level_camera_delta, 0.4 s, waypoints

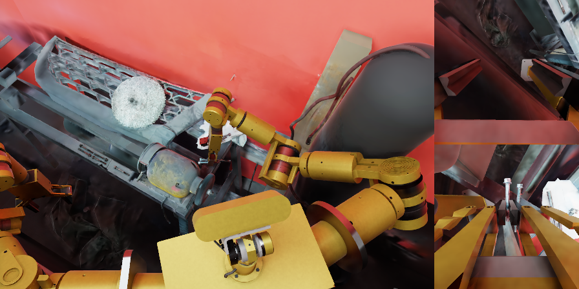R -23 1204 632, -11 99 -8, -3 8 100, 7. L -529 1066 392, -1 100 2, 96 0 27, 91. Camera 1255, 0 86 51, 100 0 0

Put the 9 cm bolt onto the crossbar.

R501522499500500500493
